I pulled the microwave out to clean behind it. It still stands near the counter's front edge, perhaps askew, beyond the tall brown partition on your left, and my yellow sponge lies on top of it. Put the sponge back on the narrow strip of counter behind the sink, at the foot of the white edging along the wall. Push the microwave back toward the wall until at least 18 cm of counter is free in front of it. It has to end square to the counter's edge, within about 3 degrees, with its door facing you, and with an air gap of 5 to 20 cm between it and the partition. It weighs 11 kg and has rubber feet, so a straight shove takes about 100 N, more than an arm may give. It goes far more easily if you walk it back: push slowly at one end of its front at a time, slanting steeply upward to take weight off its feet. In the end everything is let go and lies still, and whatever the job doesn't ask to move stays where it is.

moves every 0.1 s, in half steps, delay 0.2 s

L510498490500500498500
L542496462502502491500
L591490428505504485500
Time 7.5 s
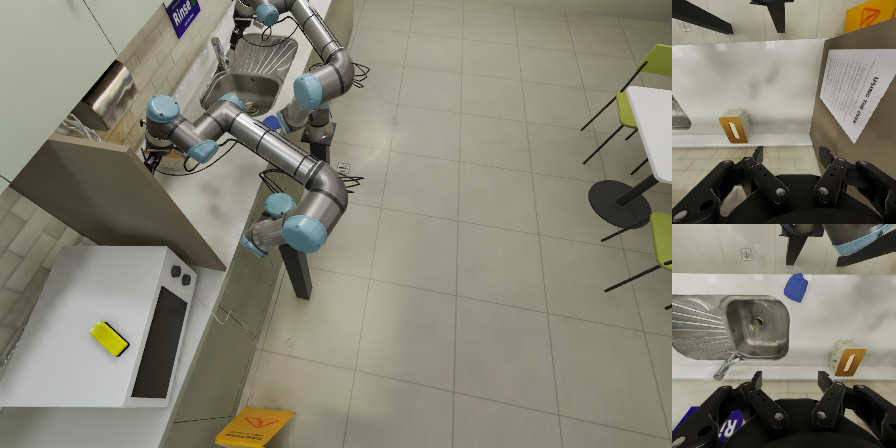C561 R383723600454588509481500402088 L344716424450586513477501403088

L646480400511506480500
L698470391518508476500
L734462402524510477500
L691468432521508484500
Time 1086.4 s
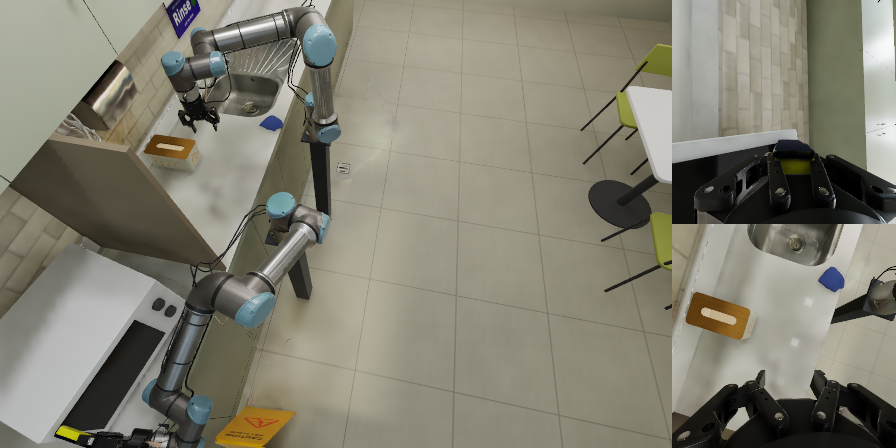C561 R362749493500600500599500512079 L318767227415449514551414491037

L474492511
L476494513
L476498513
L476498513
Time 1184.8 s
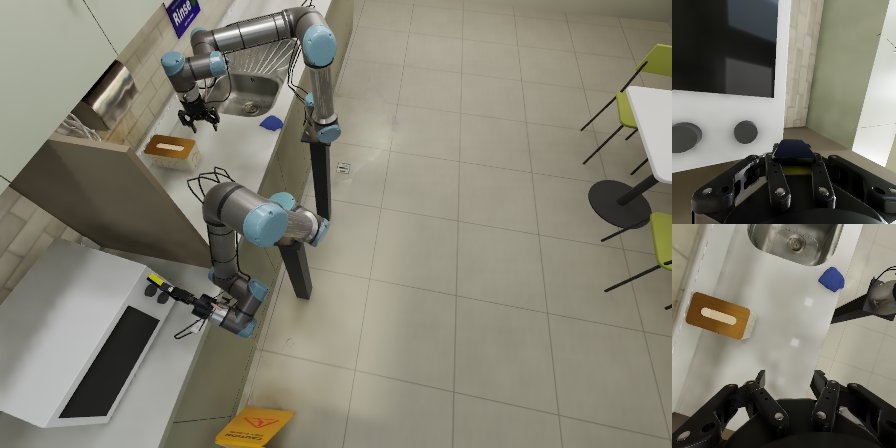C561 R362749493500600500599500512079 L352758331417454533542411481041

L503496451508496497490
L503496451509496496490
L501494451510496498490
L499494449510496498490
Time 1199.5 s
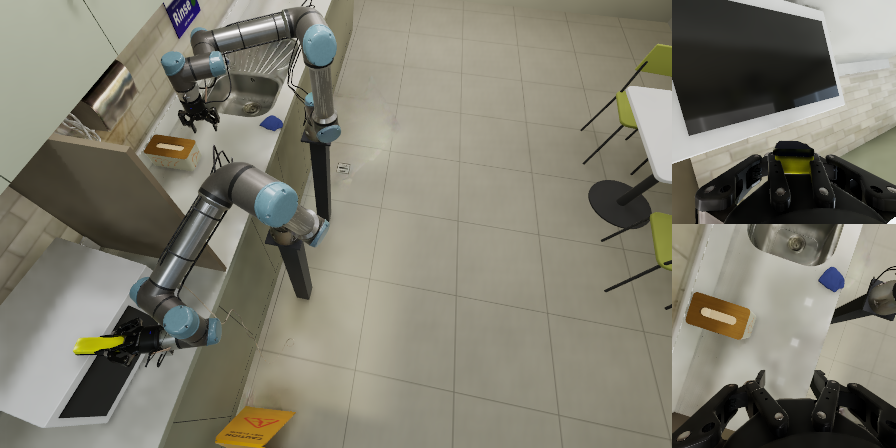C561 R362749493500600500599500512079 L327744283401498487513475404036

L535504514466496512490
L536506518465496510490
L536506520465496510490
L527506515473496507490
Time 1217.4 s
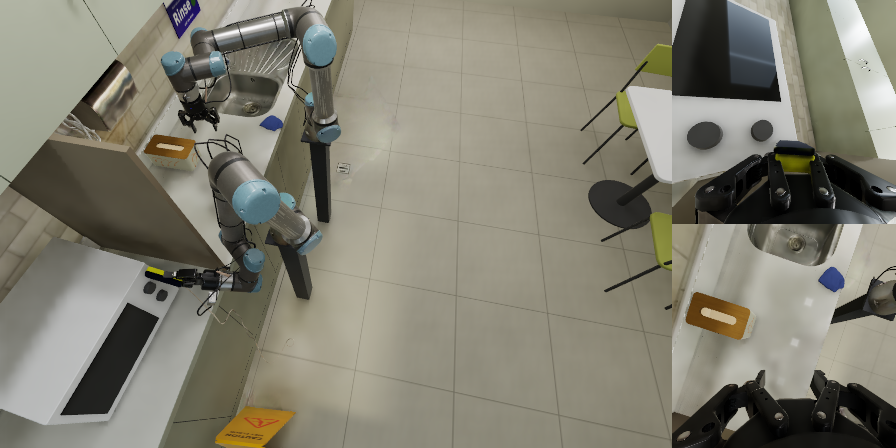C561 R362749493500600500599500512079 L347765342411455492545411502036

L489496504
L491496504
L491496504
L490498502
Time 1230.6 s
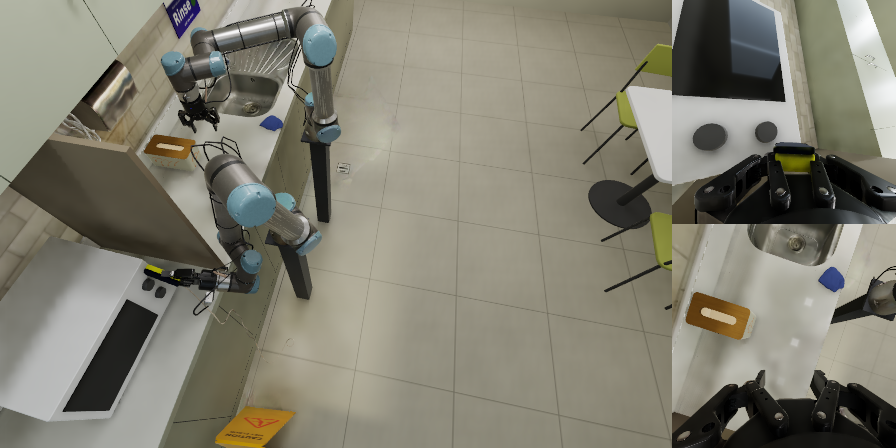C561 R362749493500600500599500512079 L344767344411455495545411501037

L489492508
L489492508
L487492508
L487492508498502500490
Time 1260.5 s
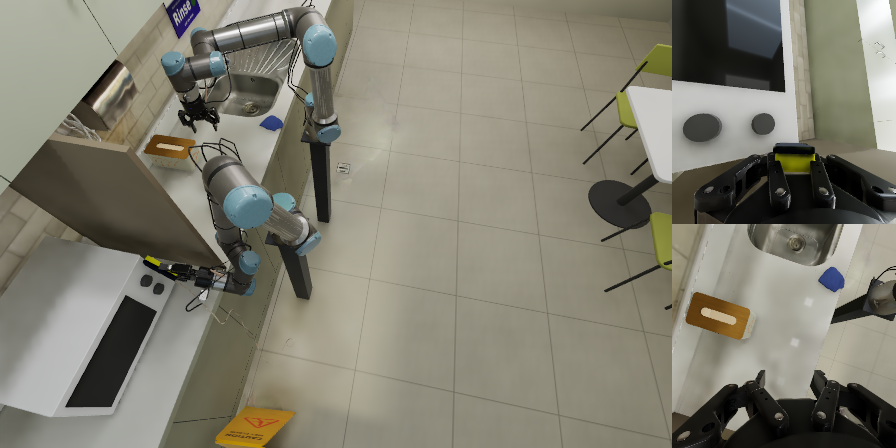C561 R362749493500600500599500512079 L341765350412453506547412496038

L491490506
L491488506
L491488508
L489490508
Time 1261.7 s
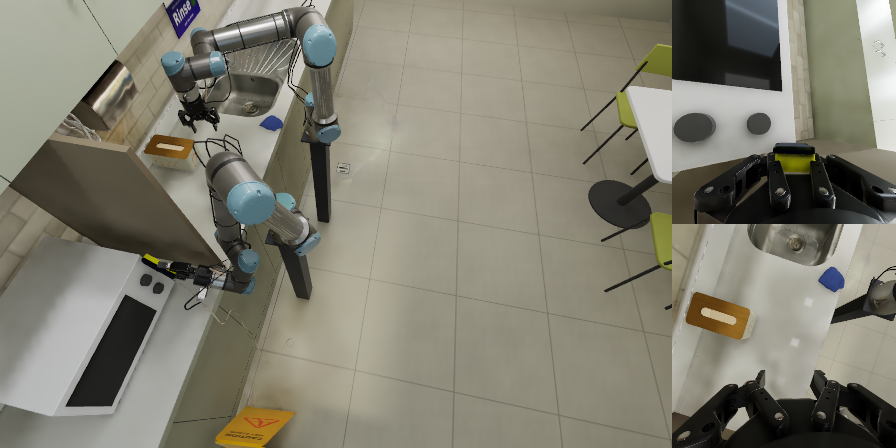C561 R362749493500600500599500512079 L341763351412453506547412496038

L492494503
L492494503
L492496501
L492496501
L492496503
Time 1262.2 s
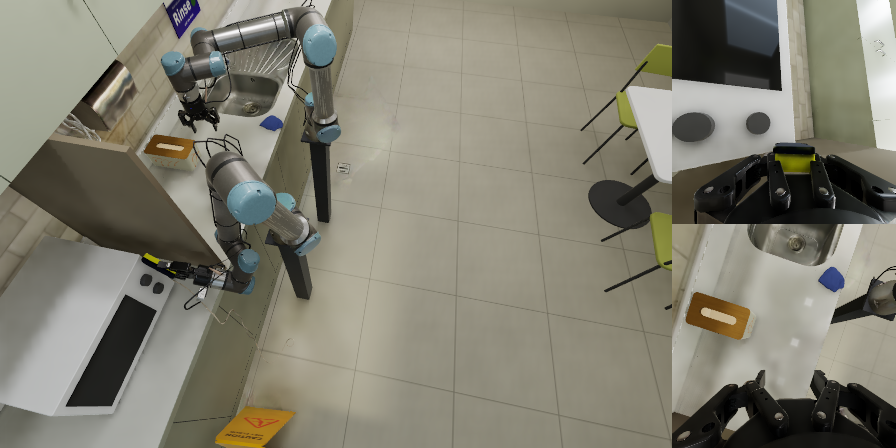C561 R362749493500600500599500512079 L341763351412453507547412496038

L492496503
L492496503
L492496503
L492494503
L492492503
L492492503
L491490504
L491490504
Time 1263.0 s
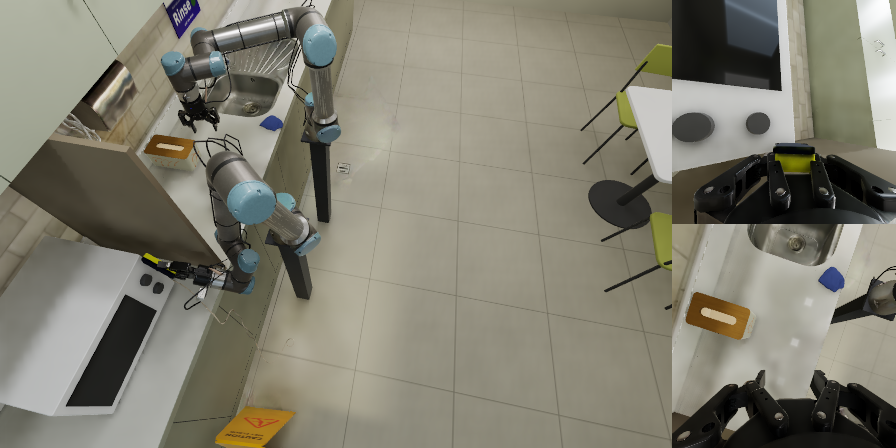C561 R362749493500600500599500512079 L341763351412453507547412496038

L491490506
L491488506
L489488506
L489490506
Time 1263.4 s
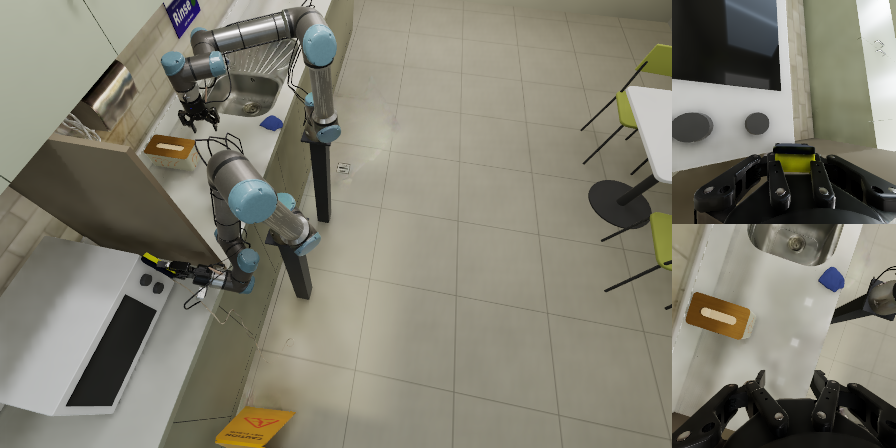C561 R362749493500600500599500512079 L341762351412453506547412496038

L491488506
L489488506
L489490506
L489490506
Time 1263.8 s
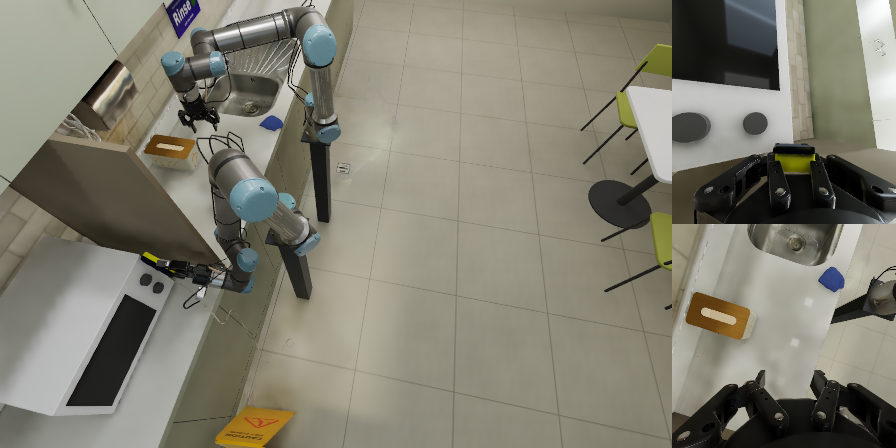C561 R362749493500600500599500512079 L341762352412453506547412496038

L491490504
L491492504
L491494504
L491494504
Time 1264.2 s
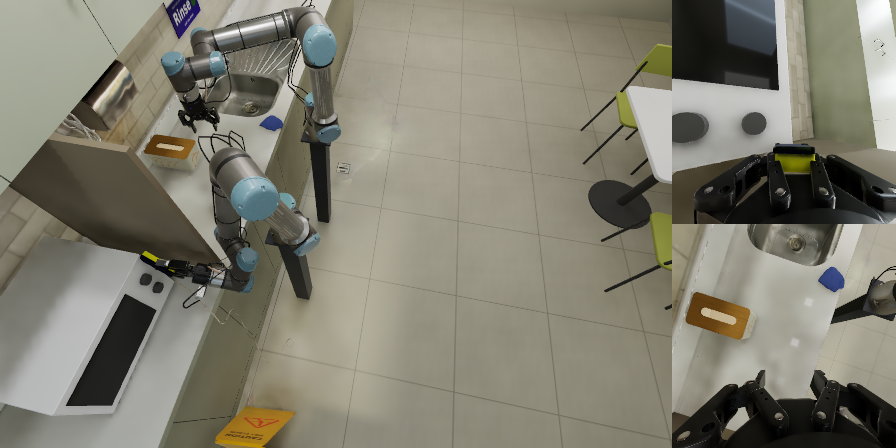C561 R362749493500600500599500512079 L340761352412453506547412496038

L492494503
L492494503
L490496502
L490496502
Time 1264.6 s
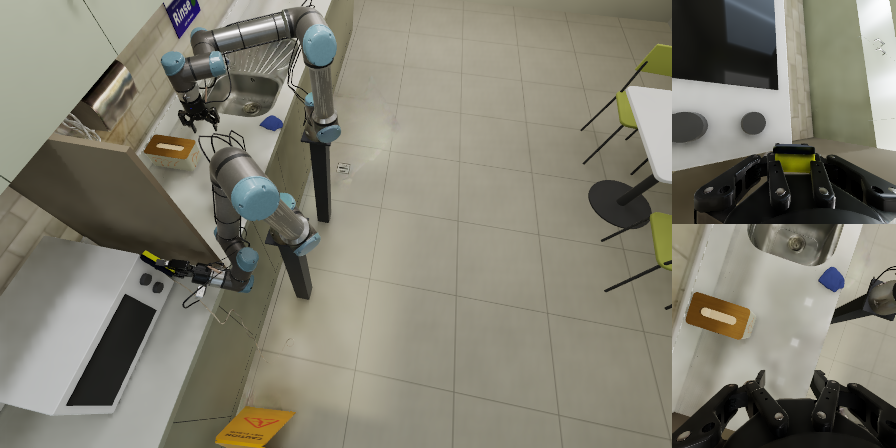C561 R362749493500600500599500512079 L340761352412453507547412496038

L492496501
L492496503
L492496503
L490498502
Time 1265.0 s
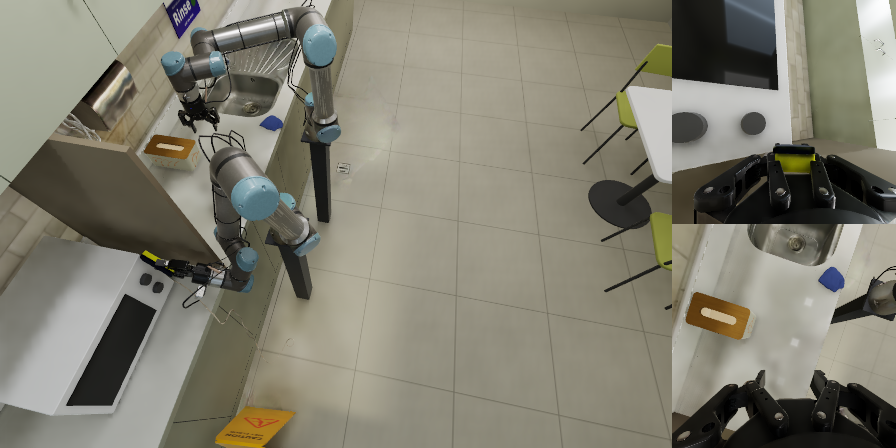C561 R362749493500600500599500512079 L340761352412453507547412496038

L490498502
L492498501
L492498501
L491496504
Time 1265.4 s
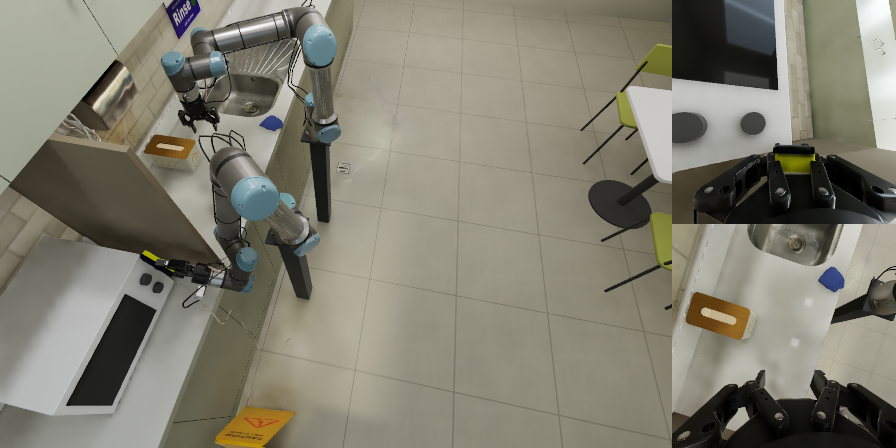C561 R362749493500600500599500512079 L340761352412453506547412496038

L491494504
L491494504
L491492504
L489490506
L487490504
L489490504
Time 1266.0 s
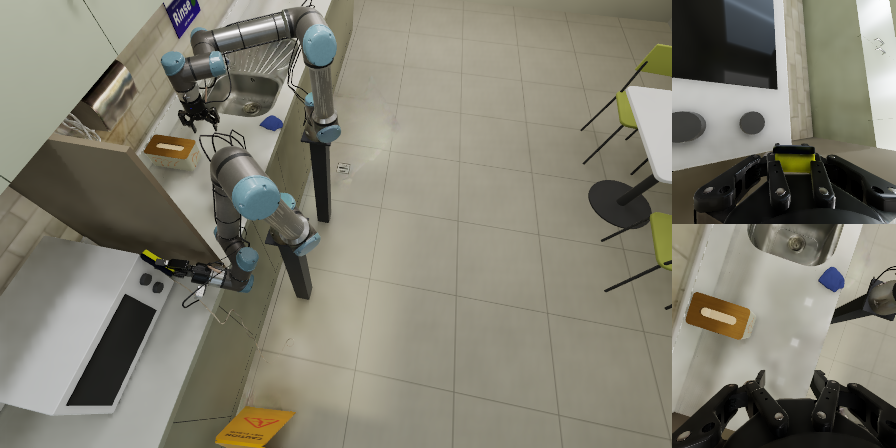C561 R362749493500600500599500512079 L340760352412453507547412496038

L489490506
L489488506
L487488506
L489490504
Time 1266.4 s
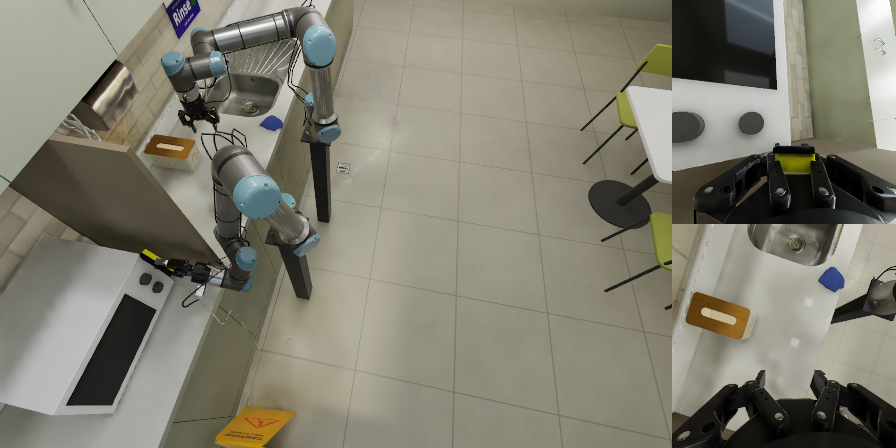C561 R362749493500600500599500512079 L340760352412453507547412496038

L489488504
L489490504
L490494502
L492494501
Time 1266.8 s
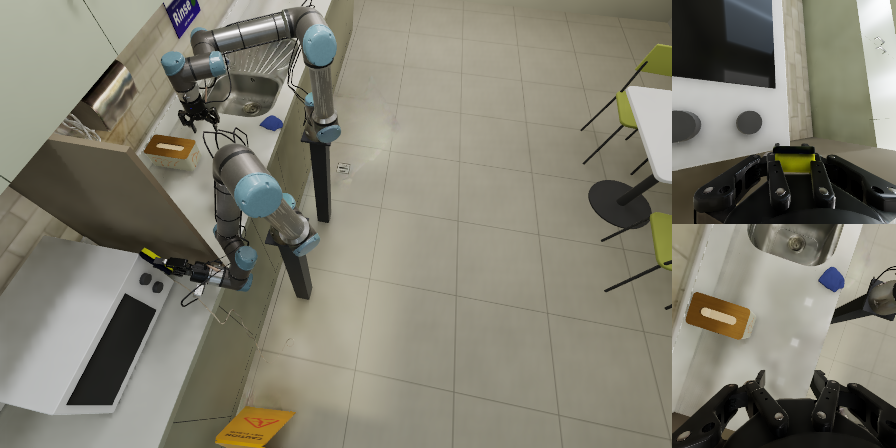C561 R362749493500600500599500512079 L339759353412453507547412496039

L496496499
L498496498
L498496498
hold
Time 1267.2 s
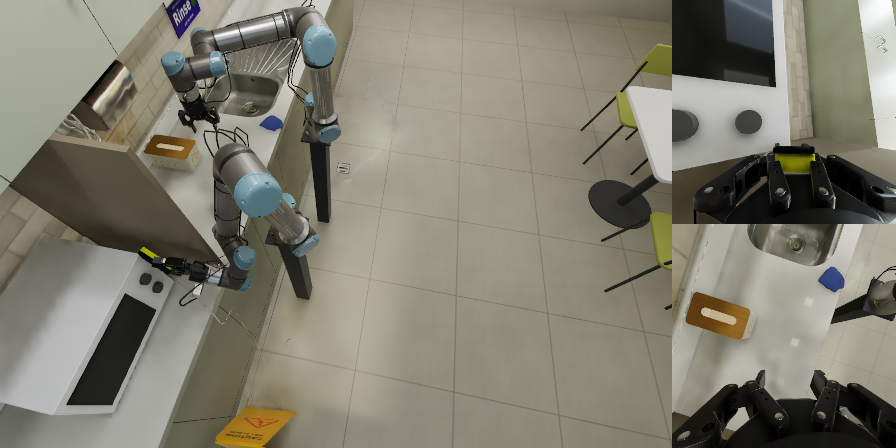C561 R362749493500600500599500512079 L338759353412453507547412496039

hold
hold
hold
hold
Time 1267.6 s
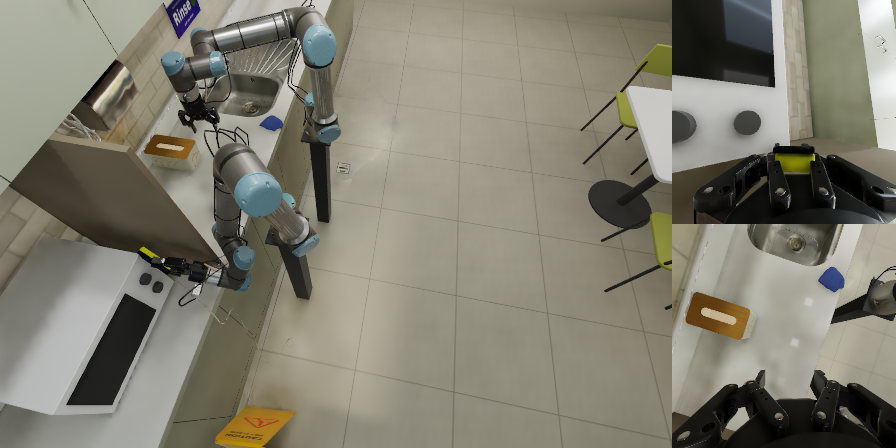C561 R362749493500600500599500512079 L338758353412453507547412496038

hold
L514502499
L526502499
L526502499
L532502496
L535502494
L538500485500498498490
L541500480
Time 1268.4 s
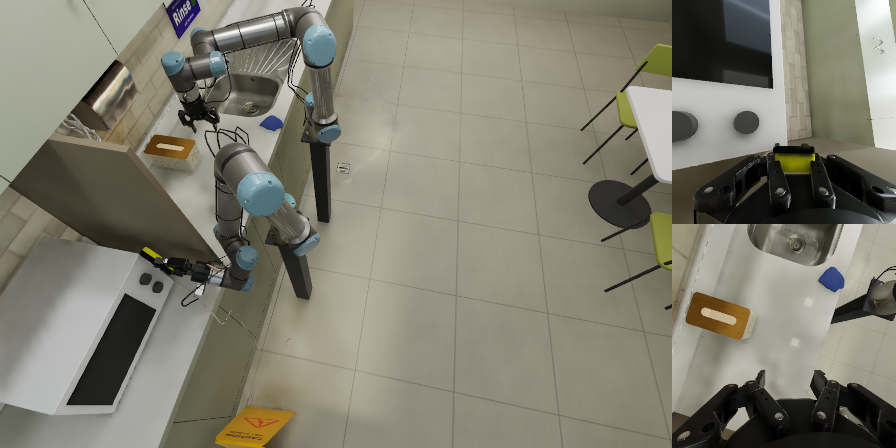C561 R362749493500600500599500512079 L341758353412453507547412496038

L531500482
L531500480499496496490
L530500476499494496490
L525500481499494496490
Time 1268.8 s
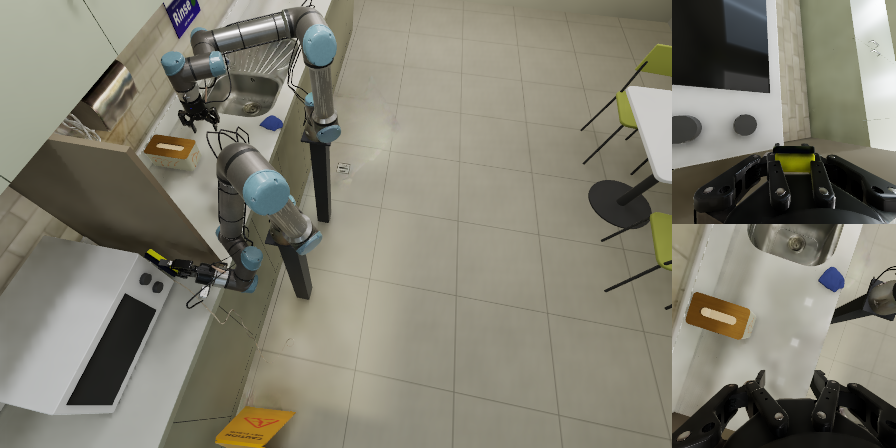C561 R362749493500600500599500512079 L345758351412453506547412497038

L527502479499494496490
L528502477499494496490
L523502482
L524504477501496496490
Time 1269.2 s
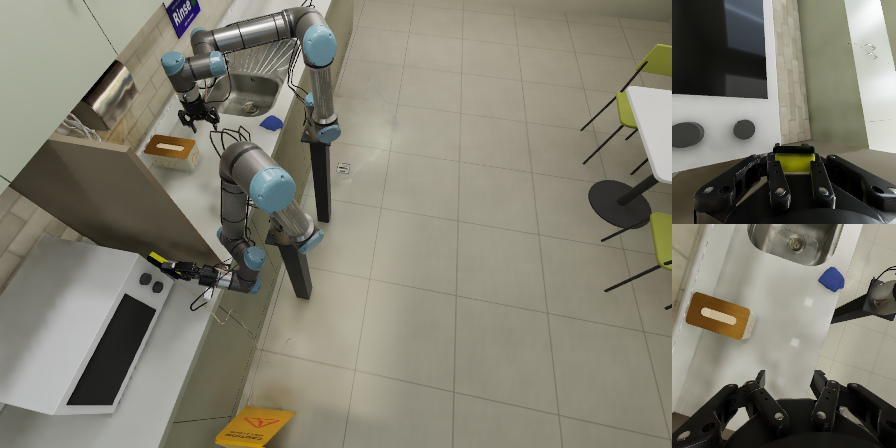C561 R362749493500600500599500512079 L348758348411454504546411498038

L526506475
L521506480
L520506474503498495490
L517508468505500495490
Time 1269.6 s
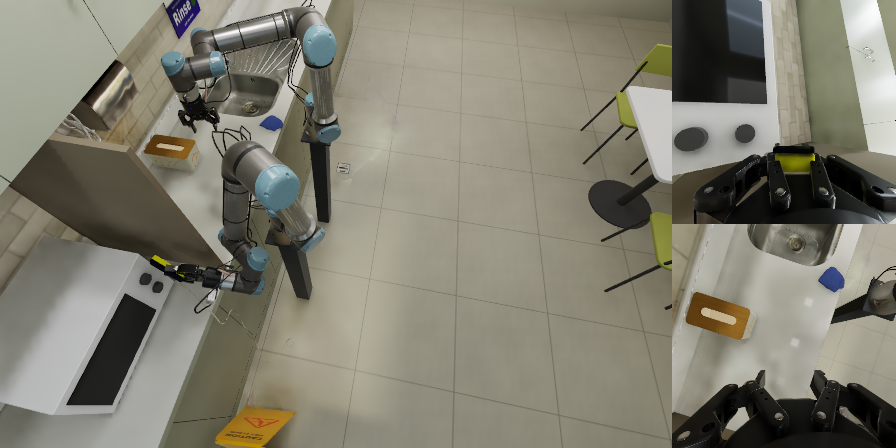C561 R362749493500600500599500512079 L351758345410456503544410499038

L514510463507500495490
L510510457508502497490
L506508466508502497490
L501508463508502497490
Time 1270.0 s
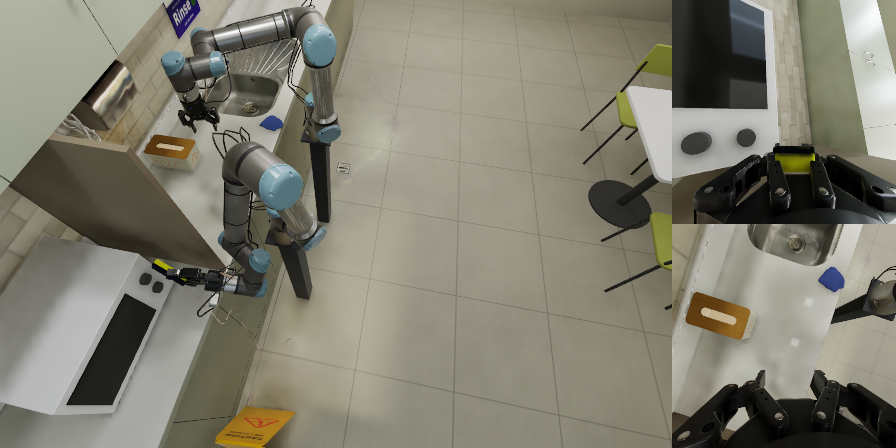C561 R362749493500600500599500512079 L354758342410457502543410497038

L499506462508502499490
L499506470506502499490
L498506466506502499490
L497504464506502499490
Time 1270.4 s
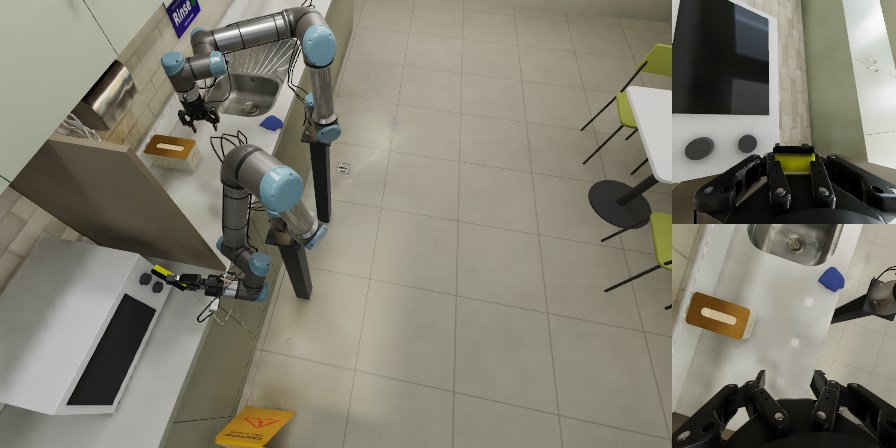C561 R362749493500600500599500512079 L354759337409458501542409494038

L497502470
L496502466506504499490
L495502464506504499490
L495502470506504499490
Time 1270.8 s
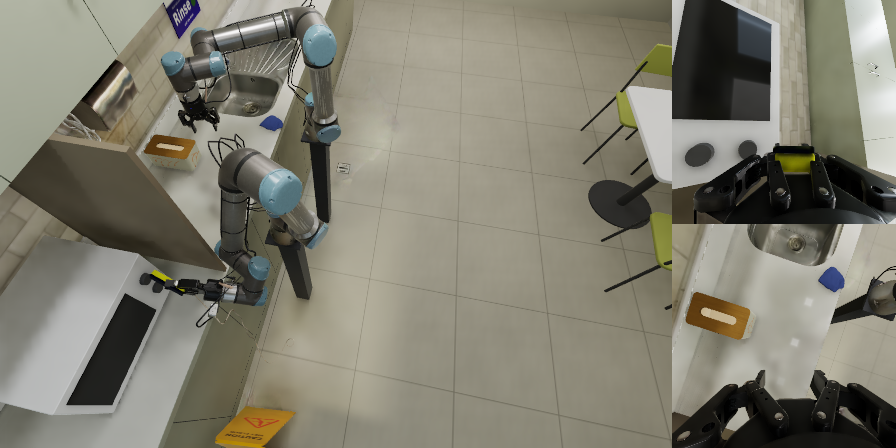C561 R362749493500600500599500512079 L354759333409458501542410492038

L494500467506504499490
L494498465506504499490
L495498470
L492496469504504499490
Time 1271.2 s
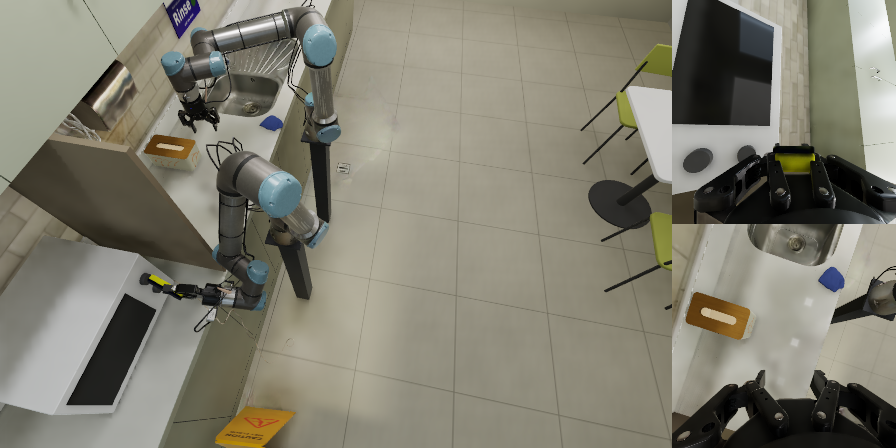C561 R362749493500600500599500512079 L353759330409458501542410490038

L492494465504504499490
L493496473
L493492471504504499490
L490488469504506501490
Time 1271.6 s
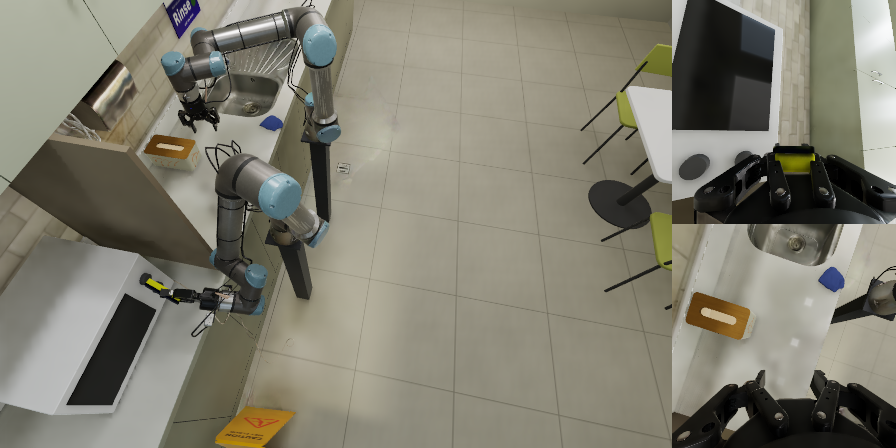C561 R362749493500600500599500512079 L352758326409458502541410488038

L493490475
L491484473502506502490
L489480474502506502490
L492484479
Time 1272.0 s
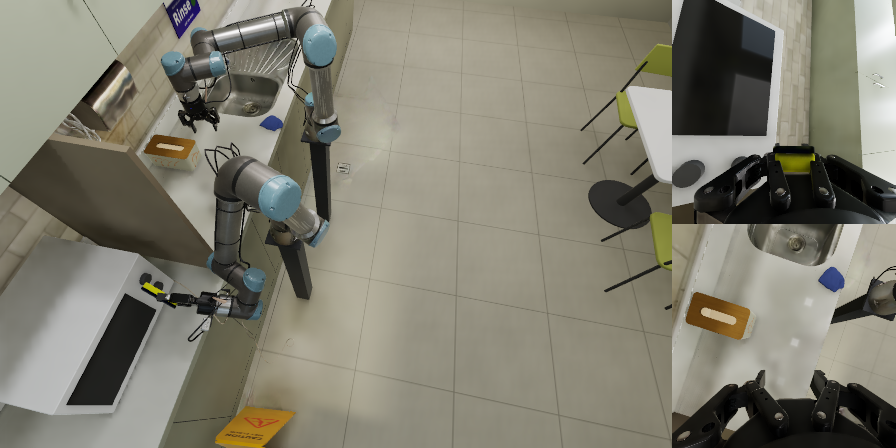C561 R362749493500600500599500512079 L351757322409458503541410485038

L489482476502506500490
L487482474504506497490
L490486477504506497490
L487488476508506497490
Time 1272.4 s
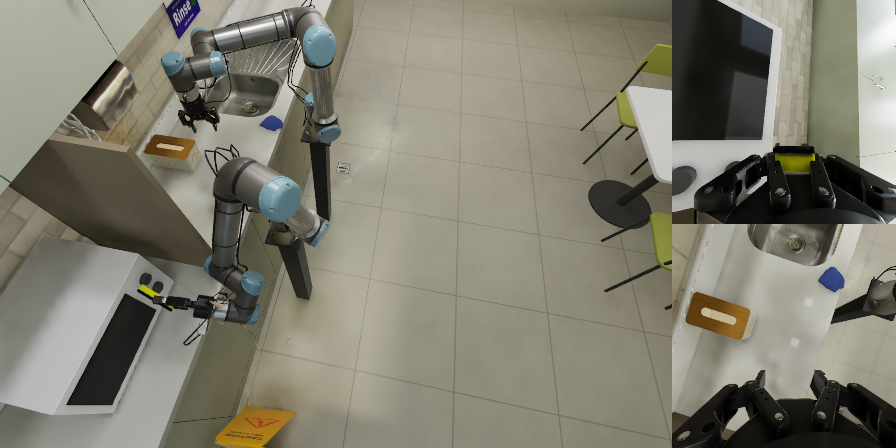C561 R362749493500600500599500512079 L350754319410457505542411484038

L487490476509506494490
L487490476509506494490
L487492476511506494490
L487494476511506494490
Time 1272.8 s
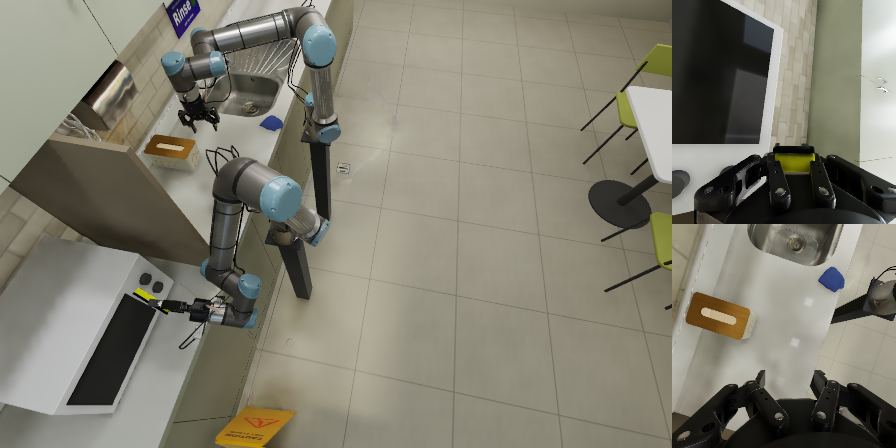C561 R362749493500600500599500512079 L349753316409458506540410481038

L487494476511506494490
L490496477511504494490
L490498479513504492490
L490500481513504492490
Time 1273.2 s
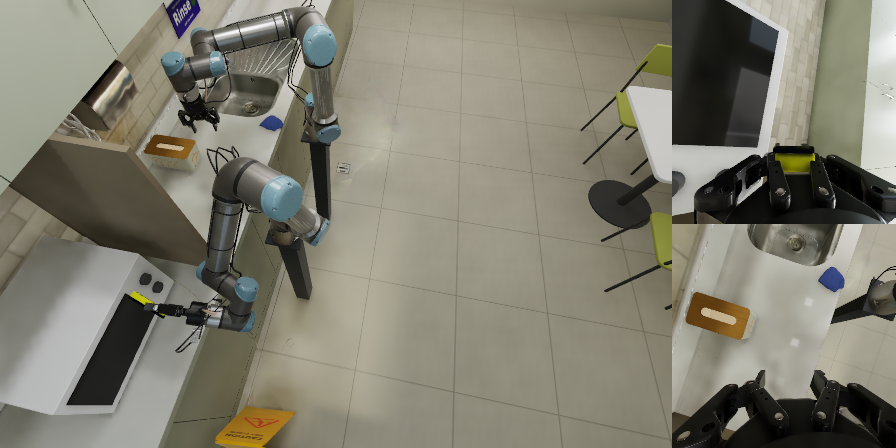C561 R362749493500600500599500512079 L347752313409460506538410476038

L491500483511504492490
L491500485511504494490
L494500487509504494490
L494500487509504494490
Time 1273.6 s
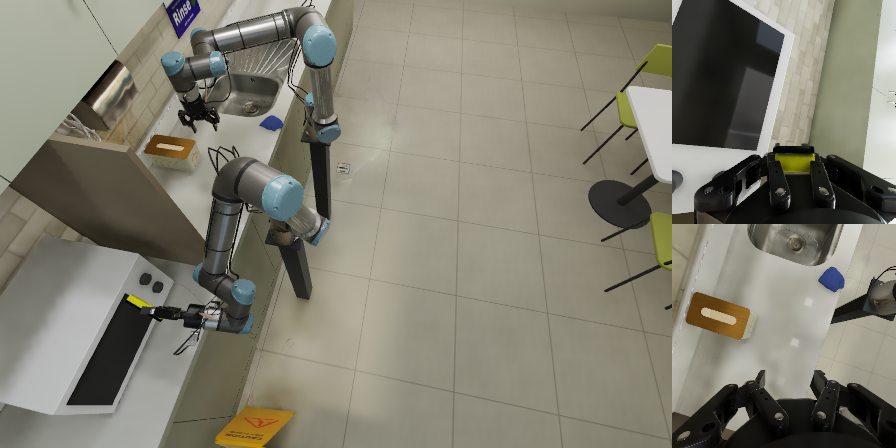C561 R362749493500600500599500512079 L346751311407463506534411470038

L494502489508502497490
L494502491508502497490
L496502491508502497490
L497502492508502497490
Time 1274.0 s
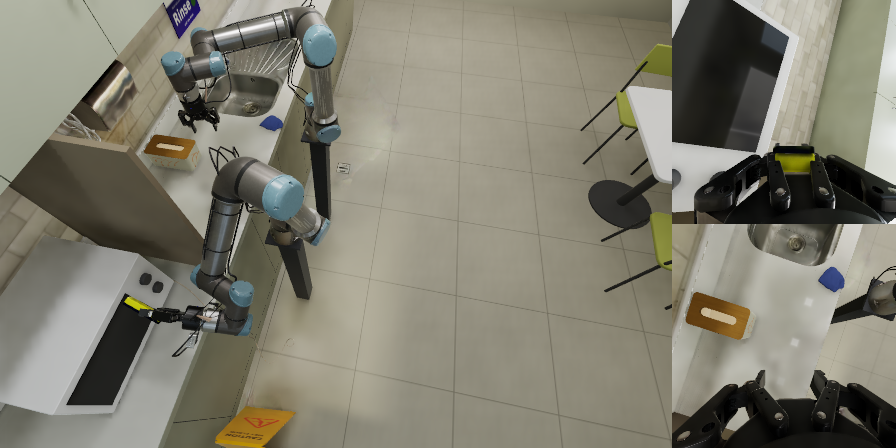C561 R362749493500600500599500512079 L345751309407464506532411467038

L497502492507502495490
L497502492507502495490
L497502492507502495490
L497500492506502497490
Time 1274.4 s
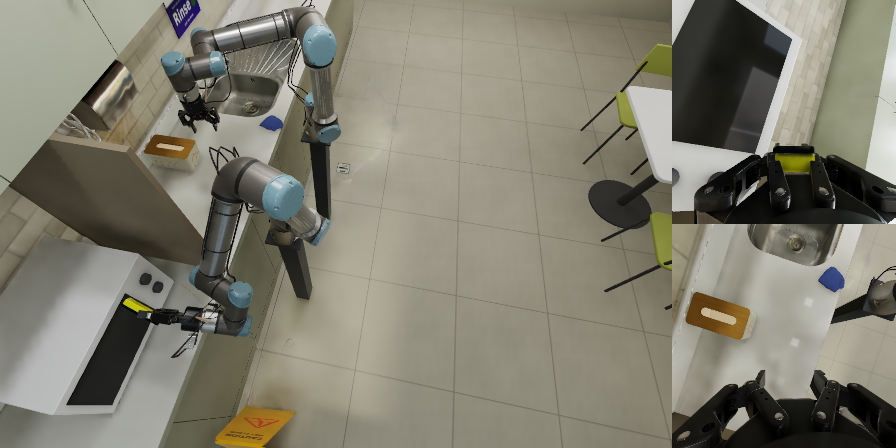C561 R362749493500600500599500512079 L344751308406466505530412464038

L497500492506502497490
L497500492506502497490
L497502492508502497490
L497502492508502497490
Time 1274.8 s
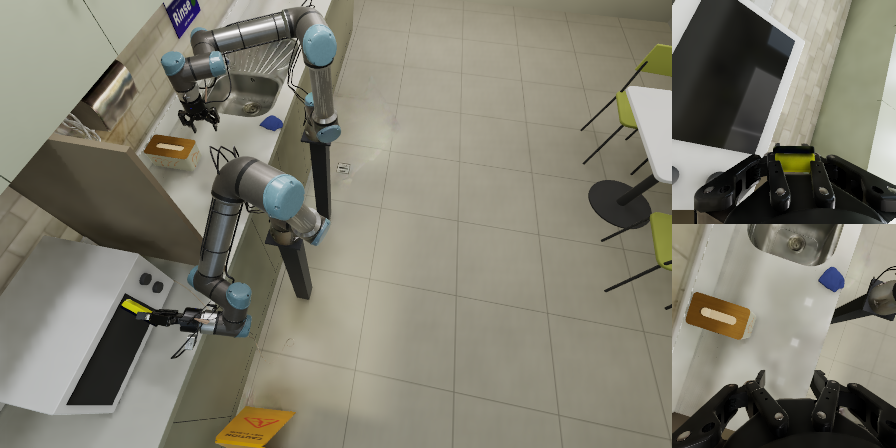C561 R362749493500600500599500512079 L344751307406467505529412461038

L497502492508502497490
L497502494506502497490
L497502496
hold
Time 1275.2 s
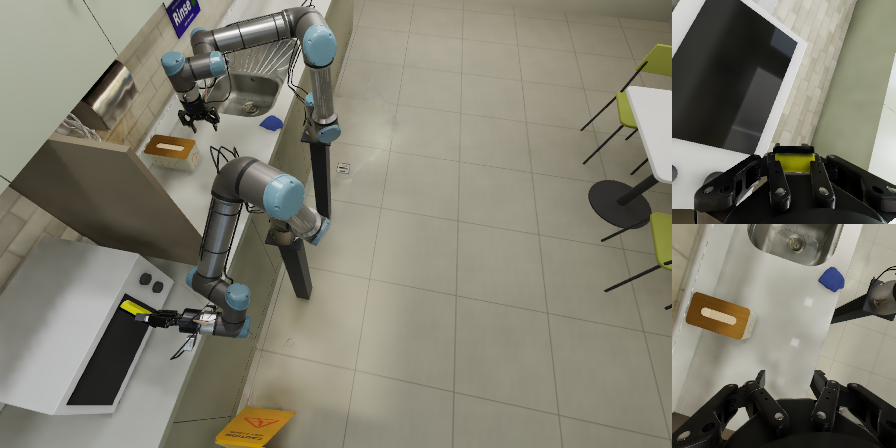C561 R362749493500600500599500512079 L344751306405468505527413459038

hold
hold
hold
hold
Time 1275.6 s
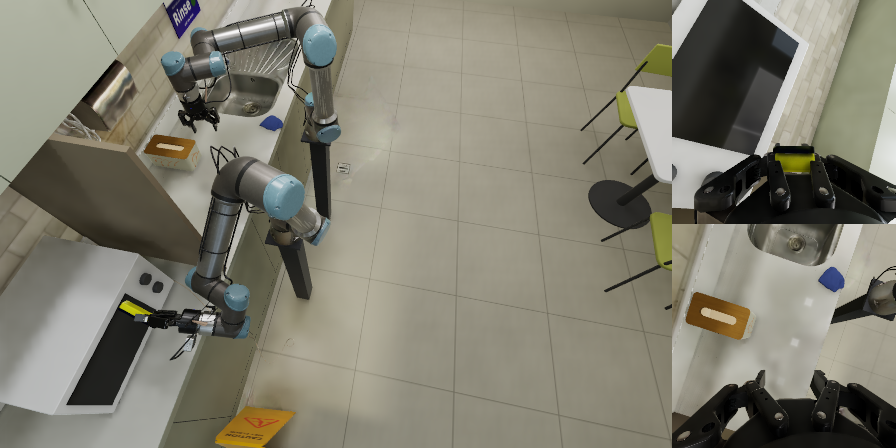C561 R362749493500600500599500512079 L343751306405469505526413458038

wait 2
L494500491509502494490
L488500480521504490490
L488498480519504490490
L485494474526504487490
L484490470530506486490
